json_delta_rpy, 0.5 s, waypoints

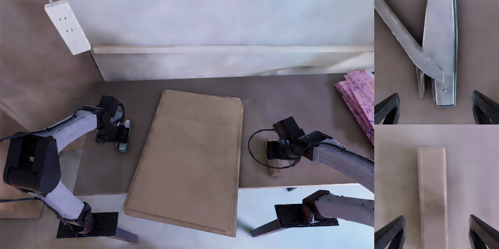R 229 -332 65, 33 -4 -94, -10 -100 1, 68. L 323 320 54, 15 -1 -99, -10 -100 0, 77. Camera -113 32 863, 52 -1 -85, -4 -100 -1

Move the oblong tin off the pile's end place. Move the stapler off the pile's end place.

{"right": {"position": {"x": 0.1, "y": -0.1, "z": -41.4}, "rotation": {"roll": 0.3, "pitch": 0.0, "yaw": 0.5}}, "left": {"position": {"x": 2.7, "y": 0.6, "z": -33.3}, "rotation": {"roll": -0.3, "pitch": 0.0, "yaw": 0.0}}}
